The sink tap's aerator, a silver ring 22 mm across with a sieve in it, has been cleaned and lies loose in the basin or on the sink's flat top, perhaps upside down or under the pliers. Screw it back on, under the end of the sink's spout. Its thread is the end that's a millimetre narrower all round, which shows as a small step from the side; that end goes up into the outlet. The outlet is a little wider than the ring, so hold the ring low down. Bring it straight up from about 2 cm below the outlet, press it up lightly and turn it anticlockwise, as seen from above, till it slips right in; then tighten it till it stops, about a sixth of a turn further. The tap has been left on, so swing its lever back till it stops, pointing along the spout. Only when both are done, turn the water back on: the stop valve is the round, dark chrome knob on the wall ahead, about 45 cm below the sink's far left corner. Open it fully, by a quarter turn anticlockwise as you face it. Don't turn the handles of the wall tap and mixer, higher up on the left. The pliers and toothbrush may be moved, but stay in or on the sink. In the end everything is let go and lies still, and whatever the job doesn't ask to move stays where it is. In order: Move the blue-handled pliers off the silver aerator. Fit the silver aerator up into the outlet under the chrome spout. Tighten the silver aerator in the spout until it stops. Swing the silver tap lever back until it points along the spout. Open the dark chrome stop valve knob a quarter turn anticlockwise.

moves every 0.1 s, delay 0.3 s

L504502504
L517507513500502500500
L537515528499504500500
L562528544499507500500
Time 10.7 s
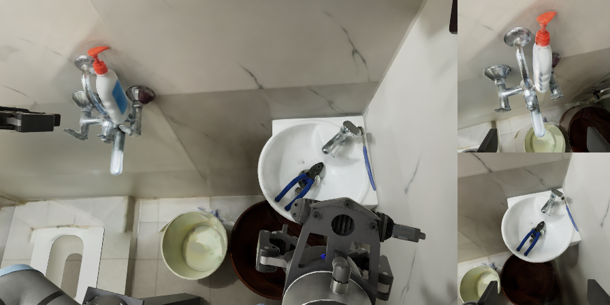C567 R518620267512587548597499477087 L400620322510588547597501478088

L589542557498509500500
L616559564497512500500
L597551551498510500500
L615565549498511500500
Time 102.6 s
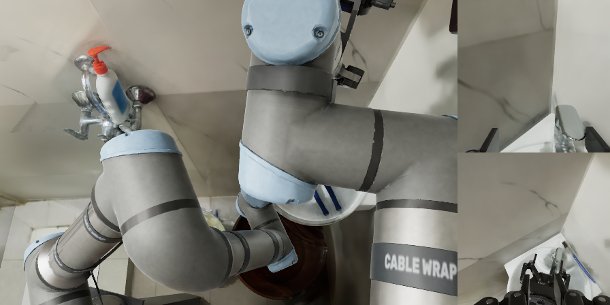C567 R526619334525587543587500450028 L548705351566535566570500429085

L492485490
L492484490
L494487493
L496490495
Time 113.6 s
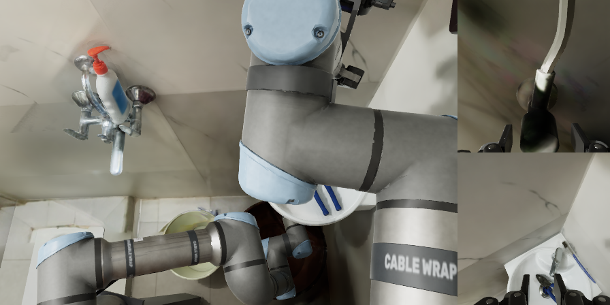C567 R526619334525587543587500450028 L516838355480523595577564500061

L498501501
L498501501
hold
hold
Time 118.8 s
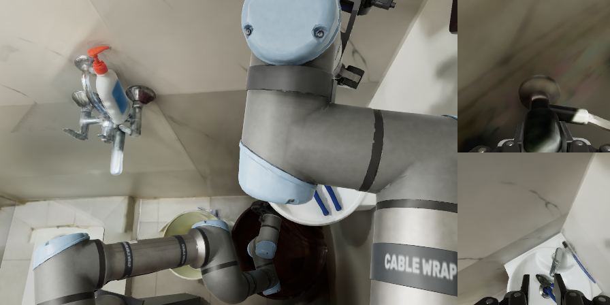C567 R526619334525587543587500450028 L517838355524519595562422500037

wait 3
L500500500500500493490
L500500500500500487490
L500500500500500487490
L500500500500501489490
L500500500500501492490
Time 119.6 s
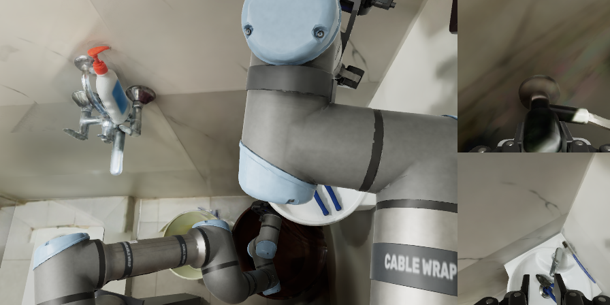C567 R526619334525587543587500450028 L517838355524519595562422500037

L500500500500501495490
L500500500500500498524
L500500500500500500524
L500500500500500500524
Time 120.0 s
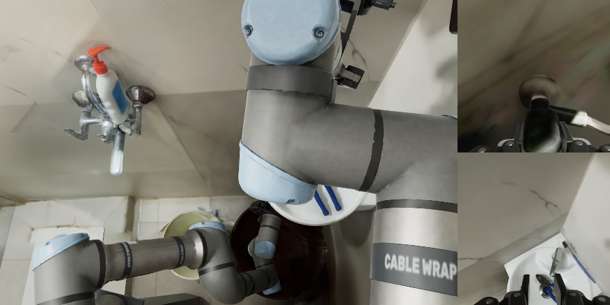C567 R526619334525587543587500450028 L517838355525517595556417500037

L500500500500500500524
L499501499500500500518
L498501499
L497501496
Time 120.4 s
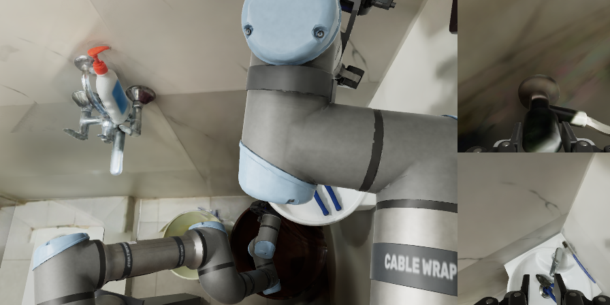C567 R526619334525587543587500450028 L517838355526517595555417500050

L496500492
L496499491
L497498490
L498497489
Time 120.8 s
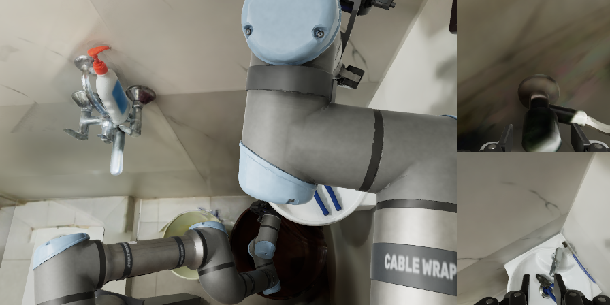C567 R526619334525587543587500450028 L517838355526517595555417500061

L498497490
L498497490
L498497491
L498498492
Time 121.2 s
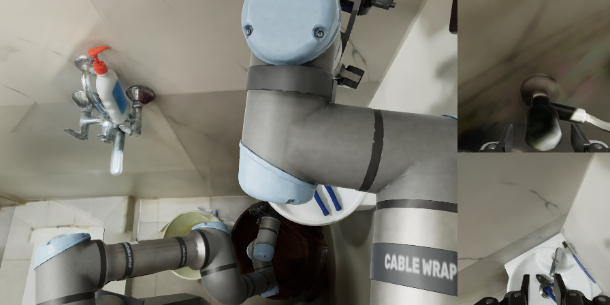C567 R526619334525587543587500450028 L516838352526517595555417500061

L498498493
L499498493
L499498494
L499498494
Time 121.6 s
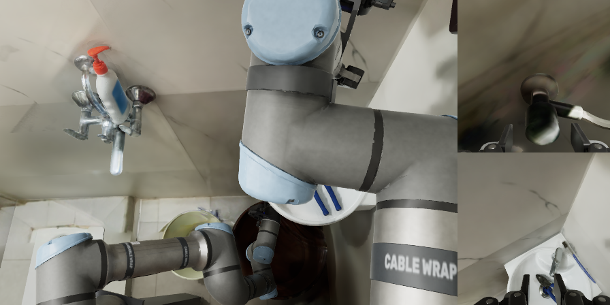C567 R526619334525587543587500450028 L515837350526517595555417500061

L499499496
L499499496
L500499496
L500499496
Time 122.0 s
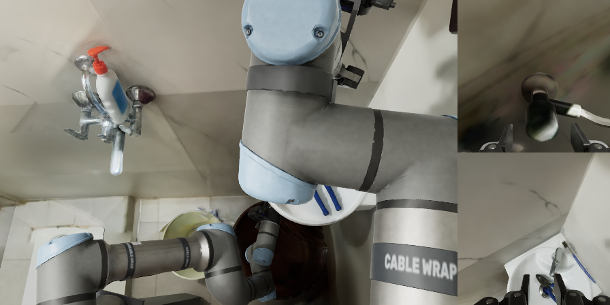C567 R526619334525587543587500450028 L515837348526517595555417500061

L500498496
L500498496
L499498496
L499498496
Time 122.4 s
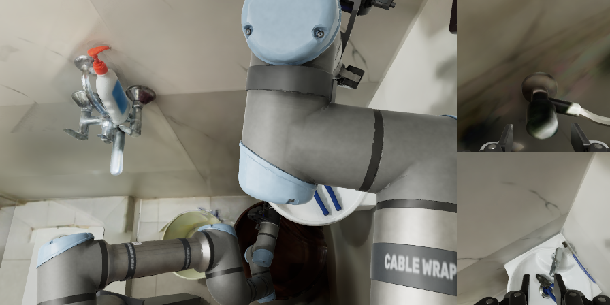C567 R526619334525587543587500450028 L514837347526517595555417500061

L499499496
L500499497
L500499497
L500499498
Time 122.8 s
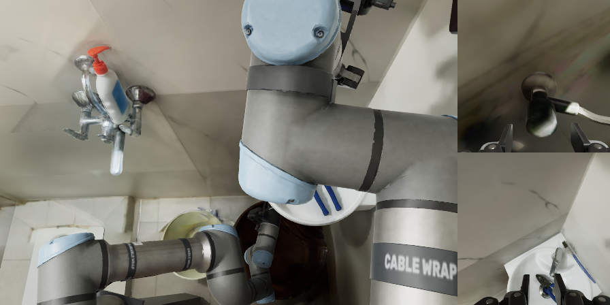C567 R526619334525587543587500450028 L514837346526517595555417500061

hold
hold
hold
hold
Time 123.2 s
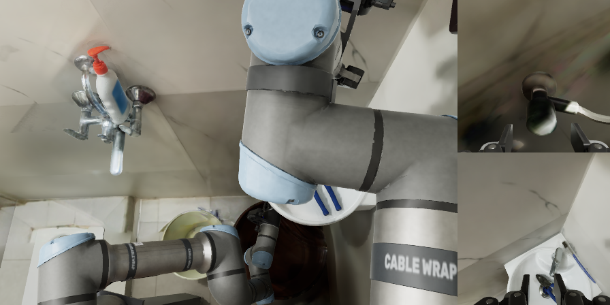C567 R526619334525587543587500450028 L514836346526517595555417500061

hold
hold
hold
hold
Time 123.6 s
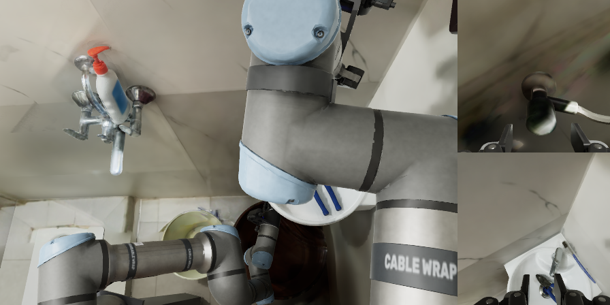C567 R526619334525587543587500450028 L514836346526517595555417500061

hold
hold
hold
hold
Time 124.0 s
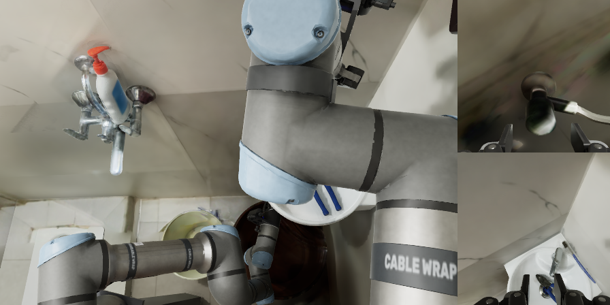C567 R526619334525587543587500450028 L514836346526517595555416500061

hold
hold
hold
hold
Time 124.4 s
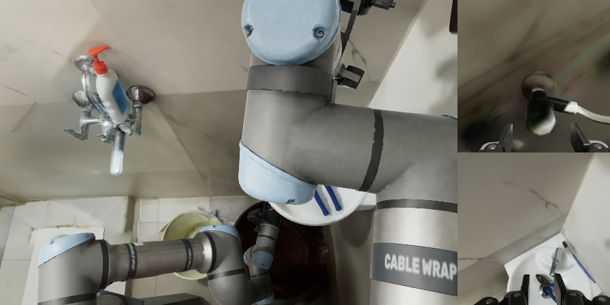C567 R526619334525587543587500450028 L514836346526517595555416500061

done
